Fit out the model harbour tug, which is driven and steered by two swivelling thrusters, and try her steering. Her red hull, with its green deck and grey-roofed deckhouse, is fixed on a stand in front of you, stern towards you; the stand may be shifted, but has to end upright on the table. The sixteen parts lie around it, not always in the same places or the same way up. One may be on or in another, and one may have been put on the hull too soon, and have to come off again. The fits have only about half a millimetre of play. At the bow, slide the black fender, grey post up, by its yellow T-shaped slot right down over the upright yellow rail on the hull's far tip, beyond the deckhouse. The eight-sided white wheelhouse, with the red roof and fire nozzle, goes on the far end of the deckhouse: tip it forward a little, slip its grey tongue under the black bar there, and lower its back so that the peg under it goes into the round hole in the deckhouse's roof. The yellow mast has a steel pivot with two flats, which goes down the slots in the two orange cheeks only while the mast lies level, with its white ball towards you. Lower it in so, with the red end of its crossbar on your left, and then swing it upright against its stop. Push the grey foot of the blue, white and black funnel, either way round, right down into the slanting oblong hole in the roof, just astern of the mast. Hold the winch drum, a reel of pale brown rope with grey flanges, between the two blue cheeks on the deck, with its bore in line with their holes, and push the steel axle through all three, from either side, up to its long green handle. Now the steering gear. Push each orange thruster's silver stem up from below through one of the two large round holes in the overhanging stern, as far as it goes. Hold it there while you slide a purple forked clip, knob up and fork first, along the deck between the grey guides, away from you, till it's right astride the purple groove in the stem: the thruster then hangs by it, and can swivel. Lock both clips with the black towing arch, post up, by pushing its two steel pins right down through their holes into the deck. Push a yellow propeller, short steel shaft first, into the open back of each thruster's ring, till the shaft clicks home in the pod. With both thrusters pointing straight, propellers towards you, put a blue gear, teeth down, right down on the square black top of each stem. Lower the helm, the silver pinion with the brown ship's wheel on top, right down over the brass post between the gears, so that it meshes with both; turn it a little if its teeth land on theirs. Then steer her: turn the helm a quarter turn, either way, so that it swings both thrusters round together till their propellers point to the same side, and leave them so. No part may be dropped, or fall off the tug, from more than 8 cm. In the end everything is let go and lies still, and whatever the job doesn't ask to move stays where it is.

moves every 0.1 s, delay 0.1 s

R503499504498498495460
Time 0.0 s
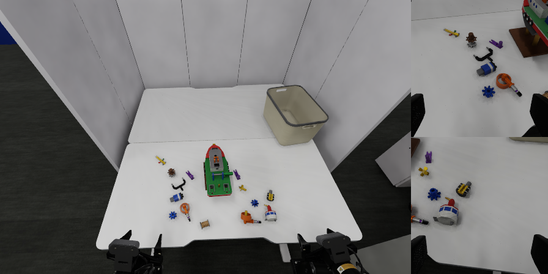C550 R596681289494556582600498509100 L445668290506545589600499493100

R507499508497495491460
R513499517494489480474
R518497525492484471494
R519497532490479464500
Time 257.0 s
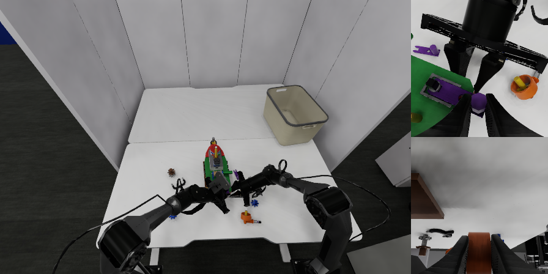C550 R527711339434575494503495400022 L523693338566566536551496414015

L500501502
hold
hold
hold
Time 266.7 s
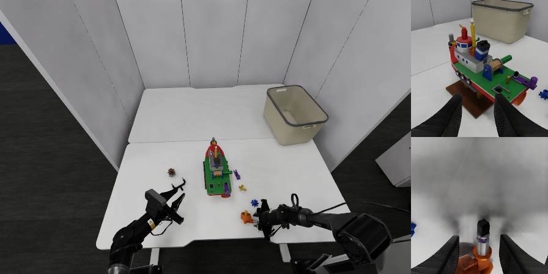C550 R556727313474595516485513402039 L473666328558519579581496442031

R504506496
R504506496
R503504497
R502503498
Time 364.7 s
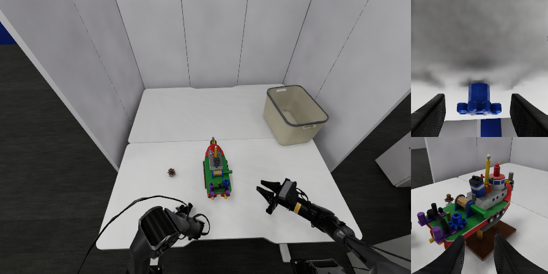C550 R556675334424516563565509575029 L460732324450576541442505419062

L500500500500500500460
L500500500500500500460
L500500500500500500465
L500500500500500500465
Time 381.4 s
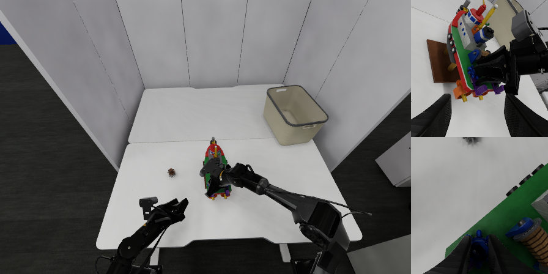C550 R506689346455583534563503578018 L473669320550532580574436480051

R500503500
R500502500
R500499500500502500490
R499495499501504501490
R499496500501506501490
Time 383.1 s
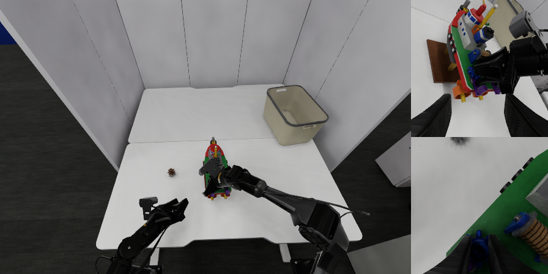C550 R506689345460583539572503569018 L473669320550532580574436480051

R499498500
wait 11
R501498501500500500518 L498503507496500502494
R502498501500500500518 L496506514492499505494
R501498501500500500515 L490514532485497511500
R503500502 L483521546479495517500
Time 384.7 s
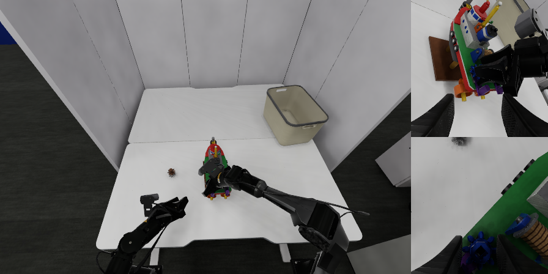C550 R505689345459583539572503570034 L473671322549538578576436484045

R504495500 L475529559478492521500
R505490498 L470534564478491523500
R512479497498500501500 L466539566481490524500
R519470497497500502500 L464541566484490524500
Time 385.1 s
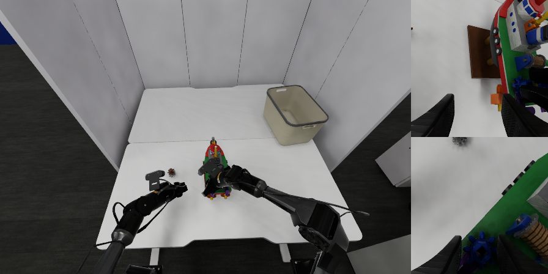C550 R505688345459583538572503570035 L466681341532567567588453506045

R531463499493498510500 L464541564488490523500
R541462503489496516500 L465541563491491523500
R549466504488495524500 L466541561493491522500
R552471502489494529500 L468541559496492521500
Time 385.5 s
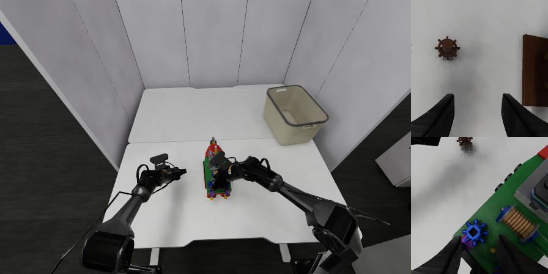C550 R513677345448580531569518570035 L454696361506582556595478522045

R553490492489496530500 L474532546498494517500
R553505485489497530500 L481523534500496513500
R542511483491499524500 L489510519501499507500
R531509485495501519500 L494501510501500504500
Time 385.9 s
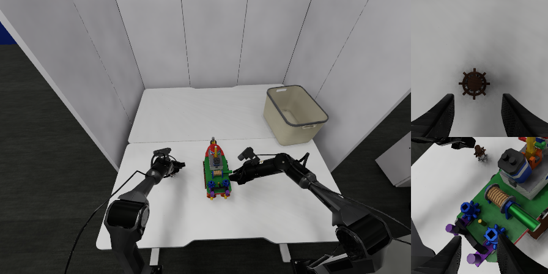C550 R531675344425562520557547567035 L447707375488585552596495529045

R517502490498501512500 L497497505
R508498493500500506500 L497496503
R504497495501499503500 L498496503
R504497496 L498497502
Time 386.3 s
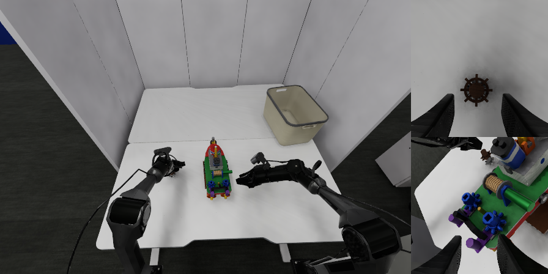C550 R536678342418553520552556564035 L446708376487584552596497529045

R504498496 L498497502
R504499496 L499498501
R503499496 L500498501
R501499498
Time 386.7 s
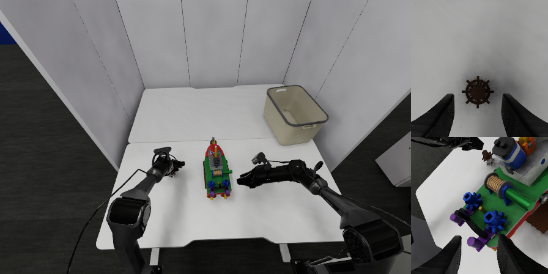C550 R537677342417553520551556565035 L446707377486584553596498529045

hold
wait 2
L499506501
L499512503
L498519505
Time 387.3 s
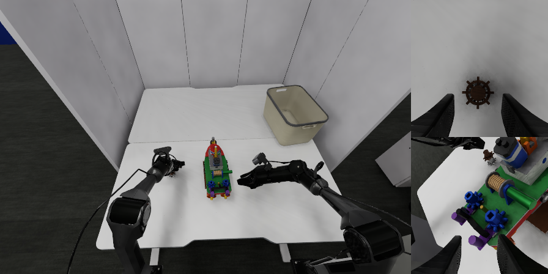C550 R537677341417552519551557565035 L445707377486584553596498529045

L498522506501499500500
L498522506
L498516503
L498515502
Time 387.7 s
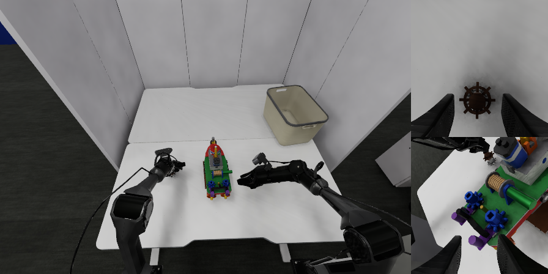C550 R537677341417552519551557565035 L445712379485583553596498529045

L498514501
L498514501
L498514501
L498512500
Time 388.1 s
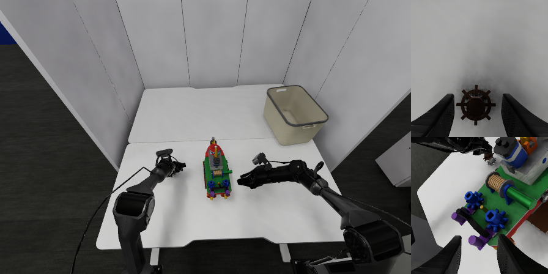C550 R537677341417552519551557565035 L445715380485583554596498529045

L498511500
L498511500
L498510500
L498508499
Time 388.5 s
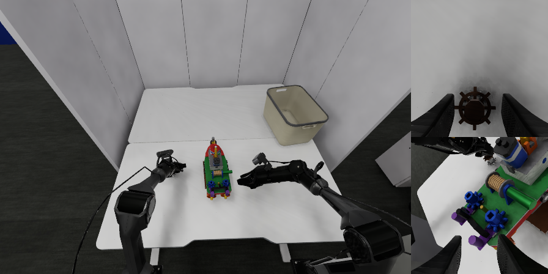C550 R537677341417552519551557565035 L446718380485583553596498529045

L498506499
L498505499
L498505499
L498505498
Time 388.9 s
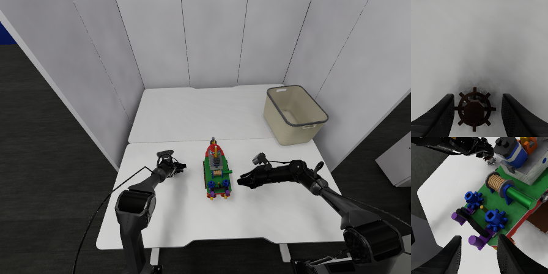C550 R537677341417552519551557565035 L446718381485583554596498529045

L498504498
L498503498
L499502499
hold
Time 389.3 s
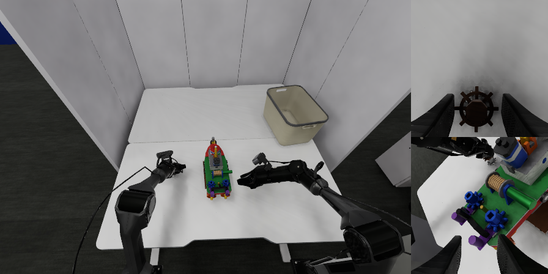C550 R537677341417552519551557565035 L445719380486583553596498529045

hold
hold
hold
L500499500500500500460
L500499500500500500460
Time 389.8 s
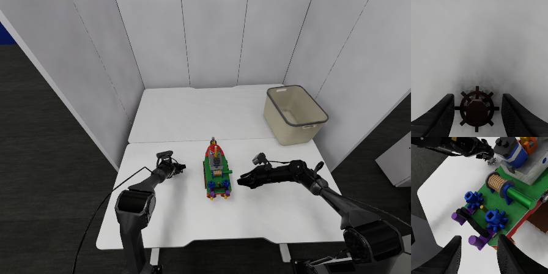C550 R537677341417552519551557565035 L445719380486583553596498529045

L500499500500500500470
L500499500500500500483
L500500500500500500483
L500500500500500500483
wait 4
L500494500
L500488500
L504475499501501500490
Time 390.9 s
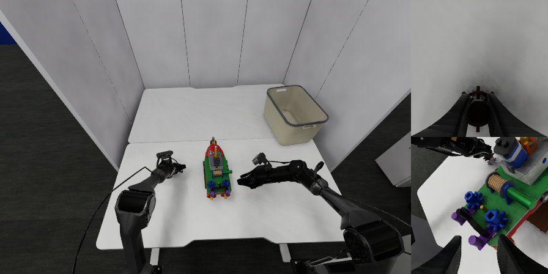C550 R537677341417552519551557565035 L445719380486583553596498529018

L508462499501502500490
L523450497502507500490
L537445494502512500490
L552444486502518500490
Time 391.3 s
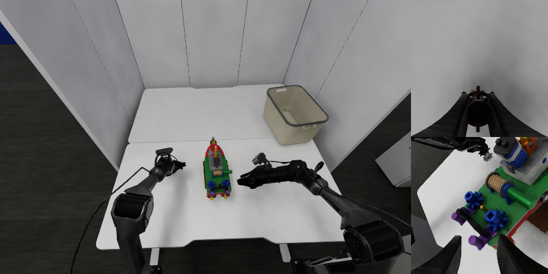C550 R537677341417552519551557565035 L447710379487584553597499526018

L559445480501521500490
L561446473501523500490
L561447469501524499490
L558448464502524499490
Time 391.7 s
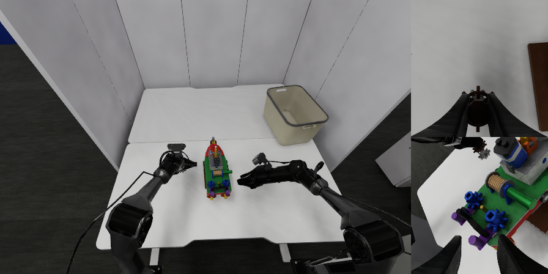C550 R537677341417552519551557565035 L466694374498583555600500503018

L557448460502525498490
L555450457502525498490
L554452455502526498490
L559461460501526498490
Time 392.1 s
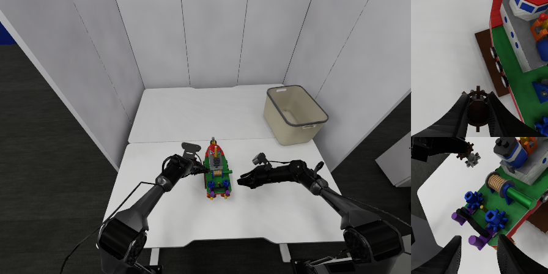C550 R537677341417552519551557565035 L484680362514582555597499476018

L563470465501527497490
L560484474501523497490
L554494480501519497490
L536507489501512498490
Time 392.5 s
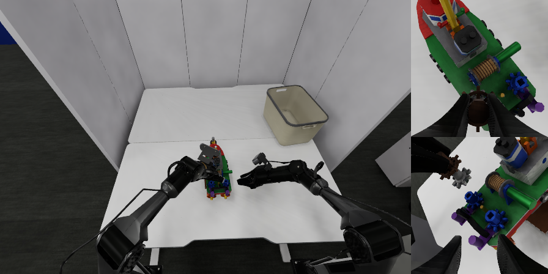C550 R537677341417552519551557565035 L504672353530581550587498451018

L522515495501507499490
L512513499501503498490
L508512499
L506506499
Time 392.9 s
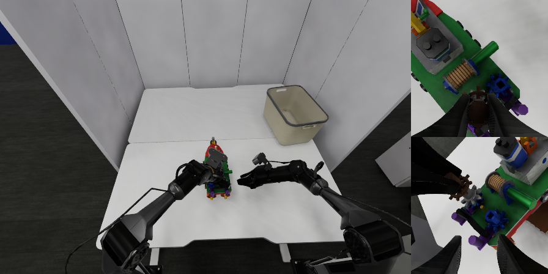C550 R537677341417552519551557565035 L510675351534581548583498445018

L506502499
L506500499
L505499499
L505500498
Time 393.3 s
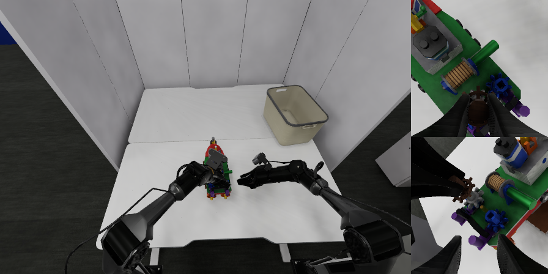C550 R537677341417552519551557565035 L510677352534581548583498445018

L505500498
L503500499
hold
hold
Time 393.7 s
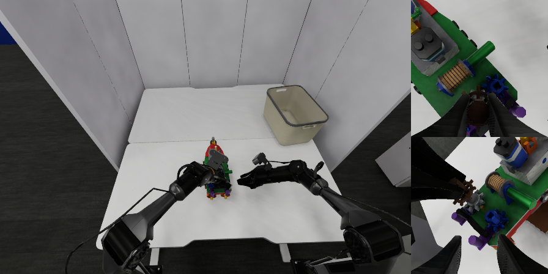C550 R537677341417552519551557565035 L512677351535581547583497444018

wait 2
L501501500
L502503500500500501490
L502505500
L501506500499500501490
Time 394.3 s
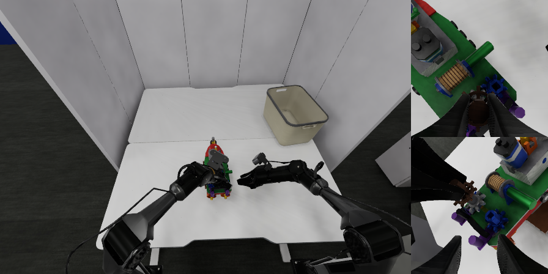C550 R537677341417552519551557565035 L512678351535581547582497443018

L499504501
L498504501
L498504501499500501490
L498504501
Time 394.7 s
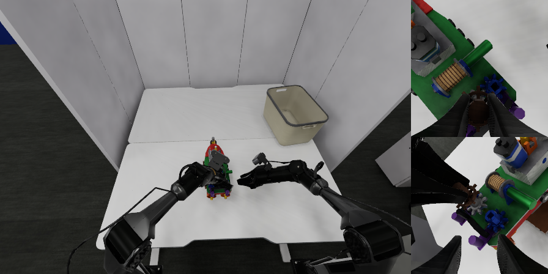C550 R537677341417552519551557565035 L513679351535581546582497443018

L498505502
L498505502499499502490
L499508502
L499511502497499502490
L499512502497499502490
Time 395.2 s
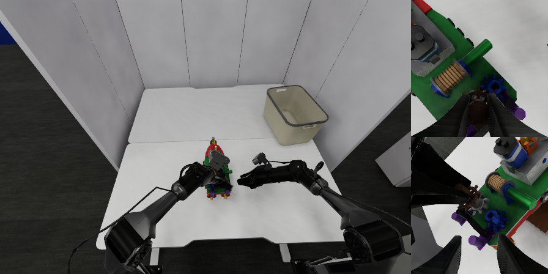C550 R537677341417552519551557565035 L513679351535582546582497443018

L498512502497499503490
L497513501497499503490
L497514500497499503490
L497515500497499503490
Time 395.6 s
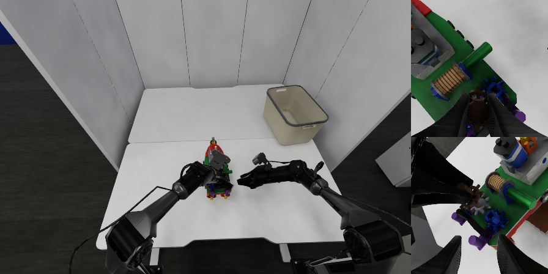C550 R537677341417552519551557565035 L513679352535581546582497443018

L497517500497499503490
L497519499496499504490
L496519499496499504490
L496519498496499504490
L496520498496499504490
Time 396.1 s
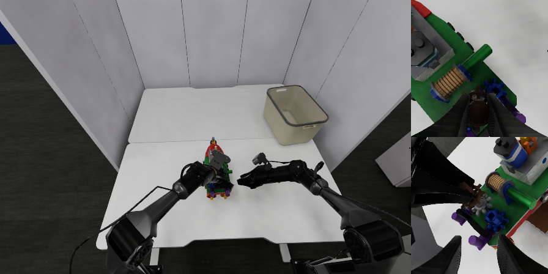C550 R537677341417552519551557565035 L514679352536581547582497443018

L496521498496499504490
L496521498495499504490
L495521497495499504490
L495521497495499505490
L495521497495499505490
L495521497495499504490
L500500500500500500490
hold
L500502500
L500502500
L497501498
L495499497
L493498496500499500490
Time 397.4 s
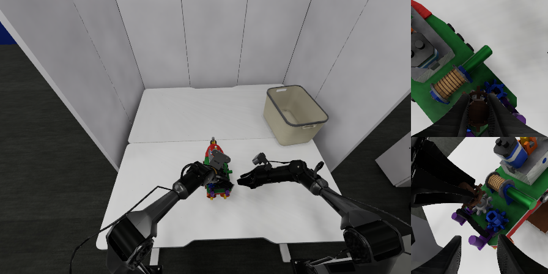C550 R537677341417552519551557565035 L514679352536581547582497443018

L491498495
L492498496
L494497497
L495498498
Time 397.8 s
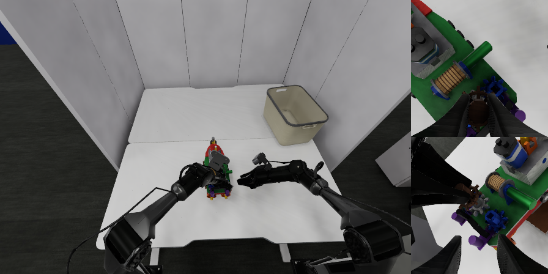C550 R537677341417552519551557565035 L513679351536581547582497443018

L496500499
L496500499
L496501500
L496501500
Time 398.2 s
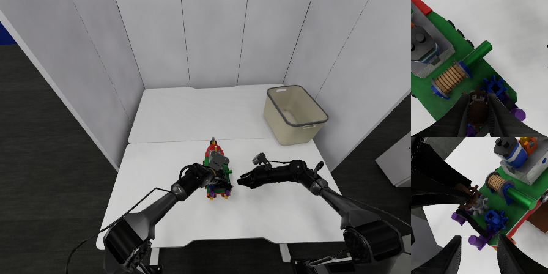C550 R537677341417552519551557565035 L513679351536580547582497443018

L496501500
L496501499
L496501499
L496501499
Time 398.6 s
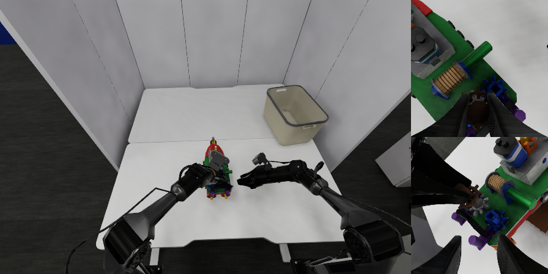C550 R537677341417552519551557565035 L513679351536580548582497443018

L497501499
L497501499
L498501499
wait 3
L498500500498499502490
L498499499498499503490
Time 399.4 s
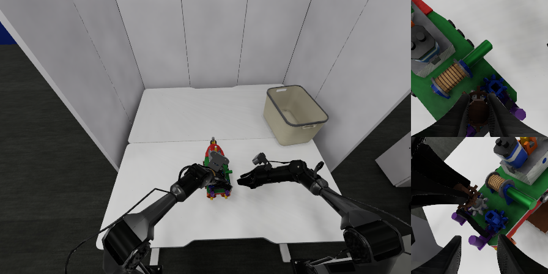C550 R537677341417552519551557565035 L513679351536580548582497443018

L498497500498499503490
L500496502
L501497504
L503499505
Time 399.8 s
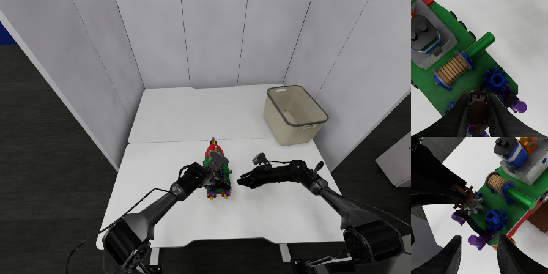C550 R537677341417552519551557565035 L511680350533583545583497444018

L504499505
L504500505
L504500505
L504500505
L504499505
L504499505
L504499505
L503499504
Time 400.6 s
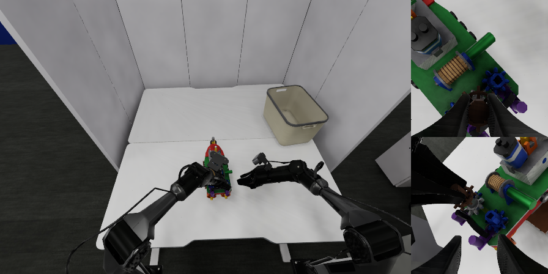C550 R537677341417552519551557565035 L511680350533583545583497444018

L502500502
hold
hold
hold
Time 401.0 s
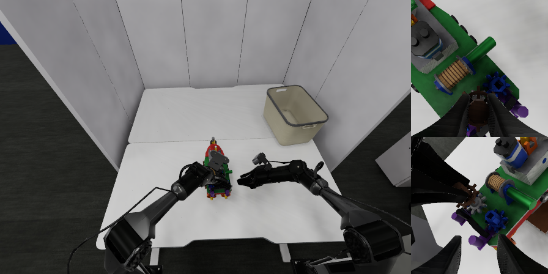C550 R537677341417552519551557565035 L512679351533582546583498444018

hold
L501497500
L501495500501500499490
L501495500
L500495500
L500496500
L500497500500500500490
L501498500
L501499500
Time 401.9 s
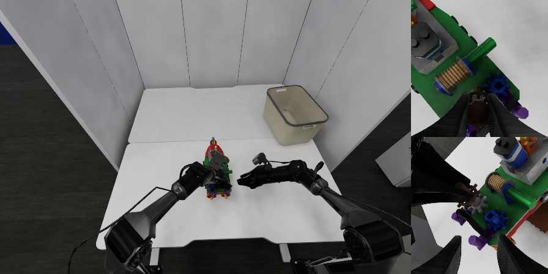C550 R537677341417552519551557565035 L512680351533582546583498444018

hold
L500497499
L500497499
L500497499
L500497499
L500497499
L500497499
L500498499
L500498499
L500498499
L500498499
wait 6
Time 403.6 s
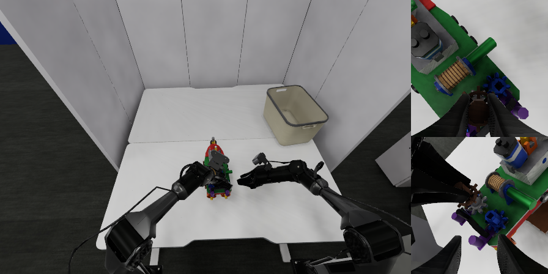C550 R537677341417552519551557565035 L512680351533582546583498444018

L499503499499500501490
L499506498
L499507498
L501506498
L502506499
L503506499498500501490
L504506500
L504506500
L502507501
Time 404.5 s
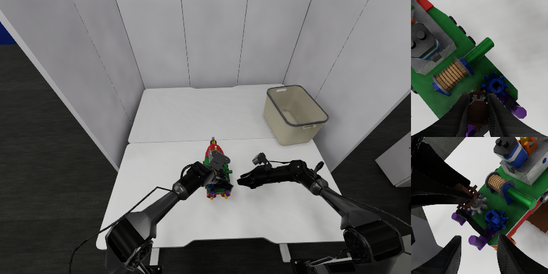C550 R537677341417552519551557565035 L512679351533582546583498444018

L500507501
L498506501
L497506501
L496507501
L496507501
L496507500
L497507500
L497507500
L497507500
L497507500
L497506500
L497506500
L498506500
L498506499
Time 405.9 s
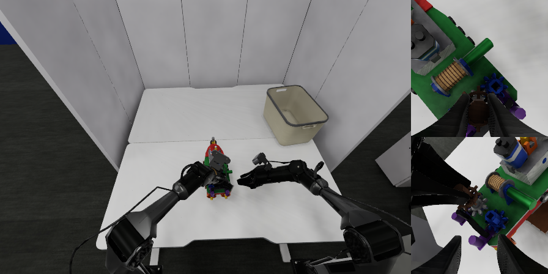C550 R537677341417552519551557565035 L513679351533582546583498444018

L498505499
L498505499
L498505499
L498505500
L498504500
L496504501499499501490
L495505503
L494505504499498501490
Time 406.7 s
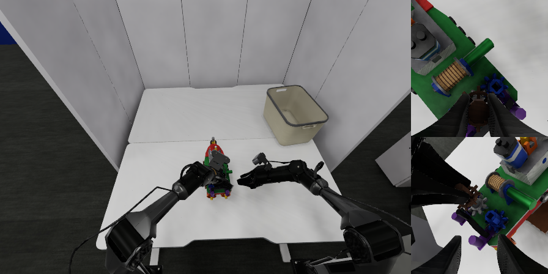C550 R537677341417552519551557565035 L512679351534582546583497444018

L495503504
L495501503
L495500503
L497499501
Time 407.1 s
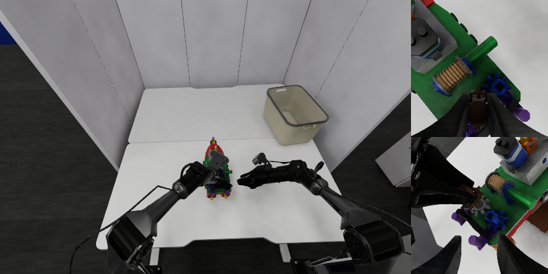C550 R537677341417552519551557565035 L512681352533583545584496445018

L498499500
L499500499
L500500498500501502490
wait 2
L500499498
